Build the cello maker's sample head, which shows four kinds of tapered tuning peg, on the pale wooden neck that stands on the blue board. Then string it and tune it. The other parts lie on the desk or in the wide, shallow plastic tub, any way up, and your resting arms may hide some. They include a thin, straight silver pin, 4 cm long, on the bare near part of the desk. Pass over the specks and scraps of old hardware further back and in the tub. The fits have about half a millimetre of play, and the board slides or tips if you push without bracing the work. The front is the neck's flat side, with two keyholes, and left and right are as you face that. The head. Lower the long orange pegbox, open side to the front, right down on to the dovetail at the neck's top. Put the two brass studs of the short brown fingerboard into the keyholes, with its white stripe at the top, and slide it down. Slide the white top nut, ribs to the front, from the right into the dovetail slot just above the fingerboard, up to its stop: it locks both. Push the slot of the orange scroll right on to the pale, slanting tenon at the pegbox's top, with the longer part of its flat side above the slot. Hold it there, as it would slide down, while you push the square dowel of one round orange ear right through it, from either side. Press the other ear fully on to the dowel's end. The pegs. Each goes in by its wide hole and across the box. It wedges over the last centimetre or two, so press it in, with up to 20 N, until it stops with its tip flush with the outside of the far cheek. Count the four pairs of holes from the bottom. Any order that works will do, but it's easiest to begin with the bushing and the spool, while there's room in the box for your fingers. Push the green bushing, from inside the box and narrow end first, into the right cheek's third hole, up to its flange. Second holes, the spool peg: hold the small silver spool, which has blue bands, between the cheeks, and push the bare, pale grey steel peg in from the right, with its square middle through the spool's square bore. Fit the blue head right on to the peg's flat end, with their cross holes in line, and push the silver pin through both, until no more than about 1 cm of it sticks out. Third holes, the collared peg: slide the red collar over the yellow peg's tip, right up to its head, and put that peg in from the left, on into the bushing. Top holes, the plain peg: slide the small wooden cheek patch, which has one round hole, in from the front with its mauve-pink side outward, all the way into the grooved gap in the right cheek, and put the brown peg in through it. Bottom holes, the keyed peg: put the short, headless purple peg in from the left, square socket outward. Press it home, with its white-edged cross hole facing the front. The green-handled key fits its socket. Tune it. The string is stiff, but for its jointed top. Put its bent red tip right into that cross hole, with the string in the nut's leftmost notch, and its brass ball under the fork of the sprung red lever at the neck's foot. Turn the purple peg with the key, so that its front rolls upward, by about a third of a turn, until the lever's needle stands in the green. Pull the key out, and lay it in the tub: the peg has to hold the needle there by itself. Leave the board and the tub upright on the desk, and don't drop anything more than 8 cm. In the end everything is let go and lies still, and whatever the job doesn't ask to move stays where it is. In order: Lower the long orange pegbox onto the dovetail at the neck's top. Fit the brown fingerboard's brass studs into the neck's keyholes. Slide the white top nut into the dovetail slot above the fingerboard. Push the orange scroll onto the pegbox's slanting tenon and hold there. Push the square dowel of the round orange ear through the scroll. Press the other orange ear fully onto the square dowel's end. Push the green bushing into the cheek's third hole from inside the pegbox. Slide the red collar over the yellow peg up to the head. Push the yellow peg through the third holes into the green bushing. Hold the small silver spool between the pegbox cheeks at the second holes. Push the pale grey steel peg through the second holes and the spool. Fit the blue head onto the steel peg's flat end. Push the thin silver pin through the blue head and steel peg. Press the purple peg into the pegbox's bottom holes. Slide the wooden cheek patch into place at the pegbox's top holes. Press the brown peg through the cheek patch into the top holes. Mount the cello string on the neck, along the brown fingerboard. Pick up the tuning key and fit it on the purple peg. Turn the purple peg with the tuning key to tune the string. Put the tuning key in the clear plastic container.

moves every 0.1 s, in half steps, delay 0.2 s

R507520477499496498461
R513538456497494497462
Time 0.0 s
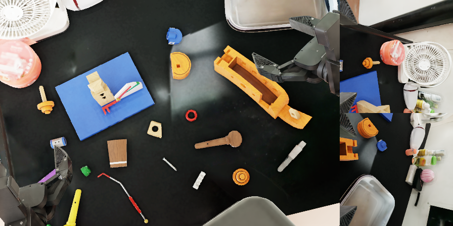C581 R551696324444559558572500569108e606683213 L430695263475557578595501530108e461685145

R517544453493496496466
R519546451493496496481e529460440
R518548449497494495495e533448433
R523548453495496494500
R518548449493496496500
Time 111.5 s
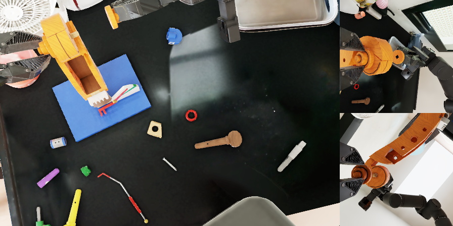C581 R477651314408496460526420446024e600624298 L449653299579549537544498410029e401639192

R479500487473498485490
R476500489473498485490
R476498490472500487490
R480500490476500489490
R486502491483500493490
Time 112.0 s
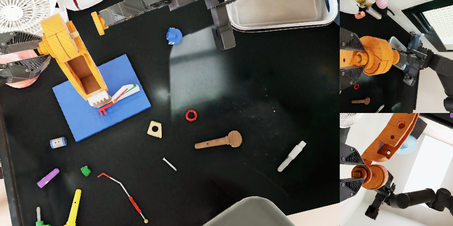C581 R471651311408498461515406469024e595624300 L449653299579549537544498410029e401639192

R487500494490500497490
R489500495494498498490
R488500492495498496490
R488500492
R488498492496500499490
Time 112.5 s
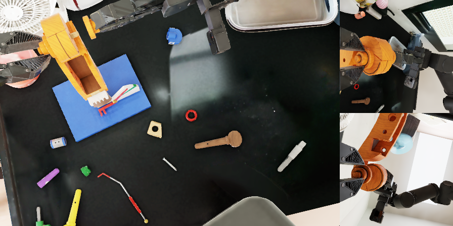C581 R468651309408498461510402481024e592624301 L449653299579549537544498410029e401639192

R492498493
R495498494
R497500497
R497500497
R497500497
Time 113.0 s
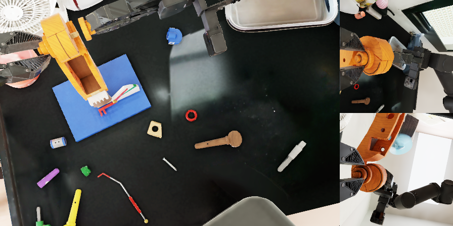C581 R467651309408498461509402482024e591624301 L449653299579549537544498410029e401639192

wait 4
R499496496500502500490
R500492492501506498490
R500494492
R497494495
R496496499
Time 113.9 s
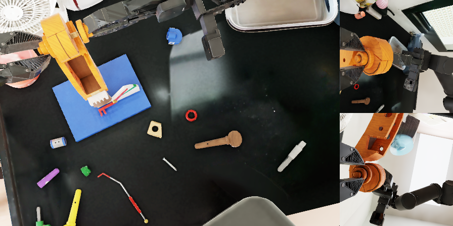C581 R466651307407499463508402482024e592624301 L449653299579549537544498410029e401639192

hold
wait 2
R497496497 L501502498
R495496496501500502490
R495498496
R493500496
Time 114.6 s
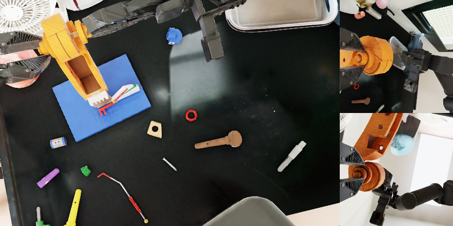C581 R465650307407499464508402482024e593624300 L450653299579549537544498410029e401639192

R495500496
hold
hold
hold
L502500499
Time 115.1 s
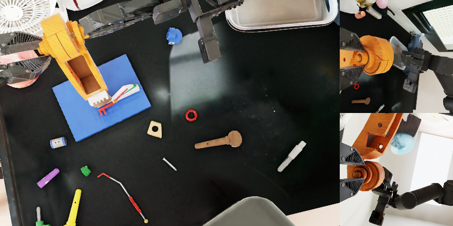C581 R464650307407498464509402481024e592624301 L449653299579549537544497410029e401639192

R499500498
R494500494 L502500499
R492498491 L504498499500502500500
R491498489 L506498500
R489498488500496500490 L508498500
R488498486 L511498499
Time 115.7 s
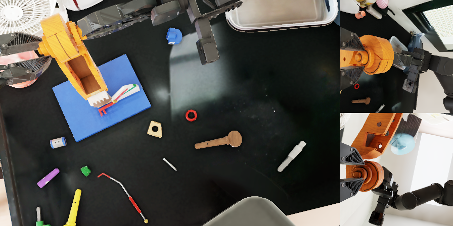C581 R463650306407499464509402481024e592625301 L450653298579549537544497410029e401639192

R486498483 L513496500502504499500
R489498482 L515496498
R491498483 L515496498
R491498483 L515498498
R493498488 L511498499
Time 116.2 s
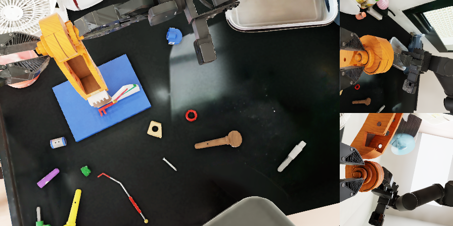C581 R462650306407499464509402481024e591625301 L449653299579549538544498410029e401639192

R496500493 L509498499501502498500
R498500493500498500490 L508500500
R497500495 L508500500
R499500496 L506500500
R499500496 L506500500
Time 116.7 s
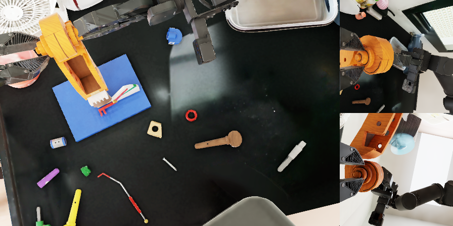C581 R462650306407499464509402481024e591625301 L449653299579549537544498410029e401639192

R499500496 L506500500
R499500496 L506500500
R499500496 L506500500
R499500496 L506500500
R499500496 L504500499
R499500496 L504500499
R499500496 L506500500
R499500496 L506500500
R499500496 L504500499
R499500496 L504500499
R499500496 L504500499
R499500496 L504500499
R499498498500502500490
L504500501
R495496488498498499490 L511498499499504498500
R491496483 L517496499
R488496478 L521496498501506498500
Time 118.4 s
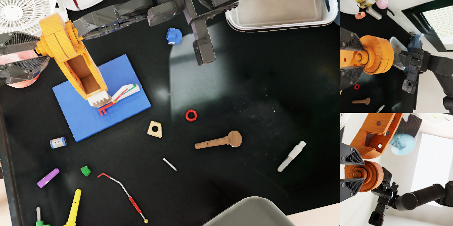C581 R462650306407499464508402481024e591625301 L449653299579548537544497410029e401639192

R490496478 L521496498
R493496481 L519496500
R493496481 L519496500
R493496481 L519496500
R493496481 L519496500
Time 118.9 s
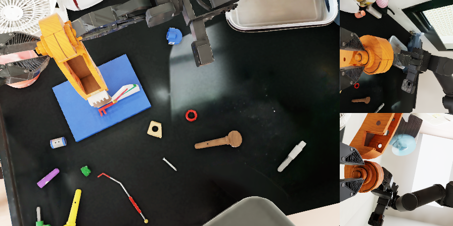C581 R461650306406499465508402481024e591625301 L449653299580548536543497410029e402639193

R496496484 L515498498502502499500
R499498489 L511498499
R500498494 L506500500500502500500
R500498494 L506500500
R499498496500500500490 L504500501
R501498498 L499500502500500500500
hold
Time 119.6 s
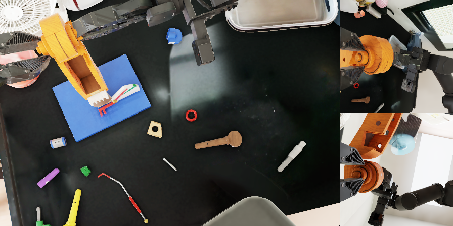C581 R461650306407499464508402482024e591625301 L449653299580548536543497410029e402639193

hold
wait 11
R501498496500500500514
R501498496500500500512
R501498496500498500510
hold
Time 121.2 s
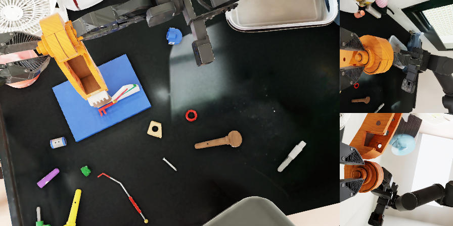C581 R461650306406499465508402482028e591625301 L449653299580548536543497410029e402639193

hold
hold
hold
R520502510 L481492492
R541502517 L463484484
R554502529 L455482476498494501500
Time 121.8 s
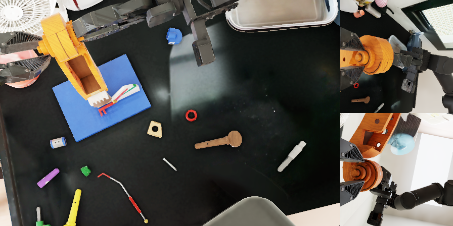C581 R462650305407499463509402482034e592624301 L449653298580548535542497409029e401638191

R557502532 L461482471496488501500
R535502523 L479494458491482503509
R512502514 L492508450486478506509
R503500505 L512524441483480509508
R503500505 L521532439482480511500
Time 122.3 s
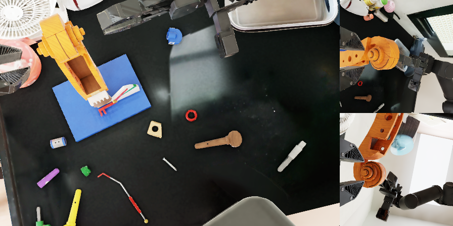C581 R471650309407499463508402482034e597623299 L442650291576551541551493414032e399635184

R503502505 L519528451485486508500
R503502505 L520530454488490513500
R503502505 L523538451487490517500
R503500505 L528538448485494516500
L525542451486496519500e501504498
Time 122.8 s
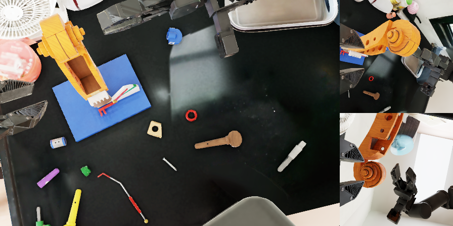C581 R471650309407499464508402482034e597623299 L448659277563565543565487425038e398631173

L527546454487500521500
L531546455488502519500
L527552460489504522500
L522556461490506526500
L519550466489508524500
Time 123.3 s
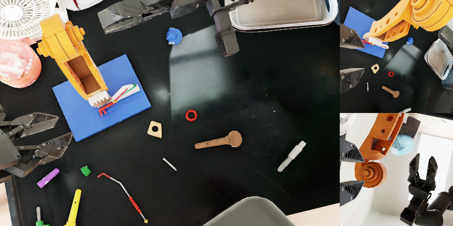C581 R472650309407499464508402482034e597623299 L455672266549580535568490427038e398632175

L514552469489508522500e498492533
L506560473490508526500e500490535
L503554470489508524500
L500554473489508522500
L491562476489506524500
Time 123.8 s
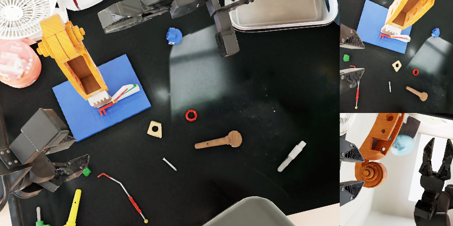C581 R472650309407499464508402482034e597623299 L458686258532592524564497423038e399632183

L489562474487506521500
L479560479485504521500
L473562479485504521500
L473560479486502519500
L481538486490500512500
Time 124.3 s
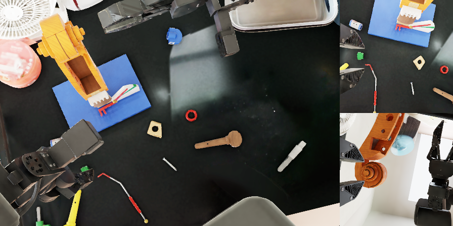C581 R472650309407499464508402482034e597623299 L456700253517597514561501420038e399629192

L482530490491500510500
L477530493493500510500e503482518
L480530492493500508500e502482515
L481524494494500506500
L484518497496500507500
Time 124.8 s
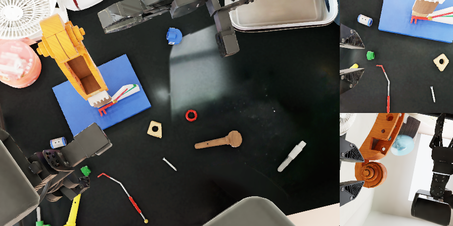C581 R472650309407499464508402482034e597623299 L451711249507600505559500420038e400626198

L489514496496498505500
L491512495495498503500e501478511
L491514495e501468511
L485510500498500506500
L488510498
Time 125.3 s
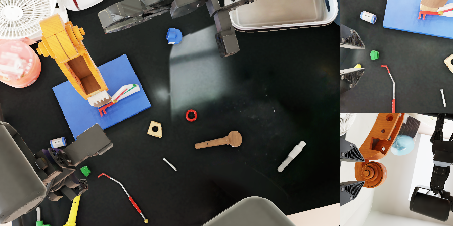C581 R472650309407499464508402482034e597623299 L449715248504600501559499420038e401624201

L492508498497500503500
L494504498e502480507
Le501480504
L493498504
L495500503
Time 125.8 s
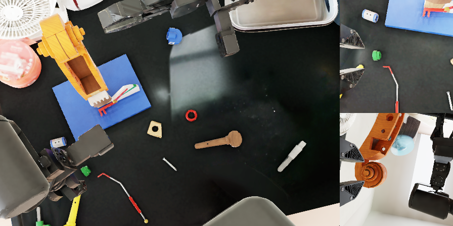C581 R472650309407499464508402482034e597623299 L448717248501600500559499419038e401621203

L497500503
hold
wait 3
L505522506500498500500
L509542511500496500500
L511538504
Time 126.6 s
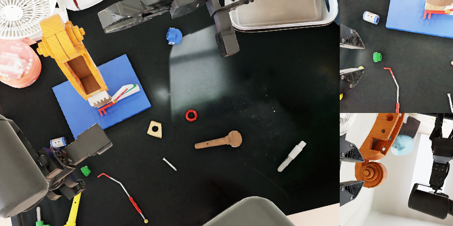C581 R472650309407499464508402482034e597623299 L447717249501600500560500420038e402620203

L509532499498498499500e505494516
L506530502e505488516
L498522499
L499518502
L501518502
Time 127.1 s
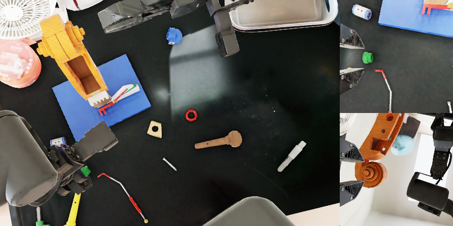C581 R472650309407499464508402482034e597623299 L449726250501600500561499421038e403622207

L502520499e504492507
L501512496e504484507
L497508497
L498512501
L502516501
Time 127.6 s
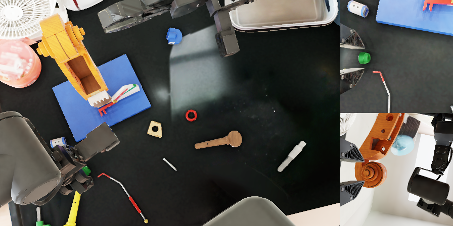C581 R472650309407499464508402482034e597623299 L449729250501600500561499421038e404621209

L503514497
L502508499500500500462
L502504501500498500462
L502502499500500500471
L502502499500500500479e501492502
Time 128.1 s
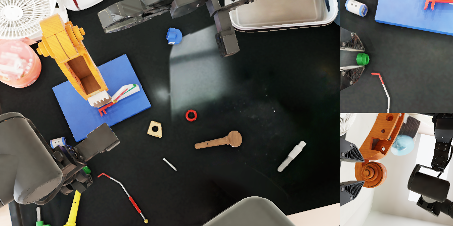C581 R472650309407499464508402482034e597623299 L448732250500600500562500421025e404622209

L502502499500500500479e501492502
L502502499500500500479
hold
hold
hold
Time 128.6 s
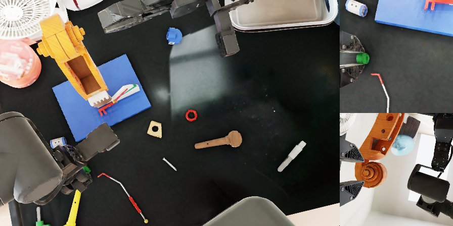C581 R472650309407499464508402482034e597623299 L448732250500600500562500421022e404621210

hold
L502480499
L501456498
L502438515511502505490
L507434531520504510490
L514434538523506513490
L512432541524508516490
L516430545528508517490e516448522
